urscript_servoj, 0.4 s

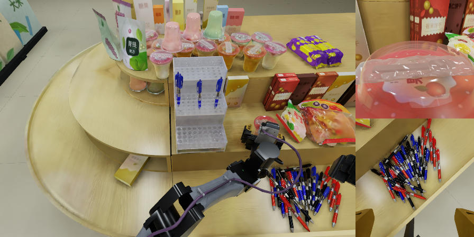R joints -53 75 100 -84 -5 -10, 174 -437 320, 38 -36 -85, -67 -74 2, 74. L joints -60 146 121 21 -34 -3, 425 -328 201, 90 -44 -6, -43 -90 2, 81. Camera 2 0 777, 66 -2 -75, -4 -100 -1
servoj([-0.9296, 1.3071, 1.7388, -1.4629, -0.0893, -0.1778]) # right
rq_move(53) # right
servoj([-1.0485, 2.5407, 2.1124, 0.3585, -0.6018, -0.0610]) # left
rq_move(33) # left

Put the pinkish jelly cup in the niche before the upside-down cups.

servoj([-0.9297, 1.3071, 1.7341, -1.4629, -0.0893, -0.1778]) # right
rq_move(54) # right
servoj([-1.0412, 2.5525, 2.1226, 0.3301, -0.5686, -0.0551]) # left
rq_move(35) # left
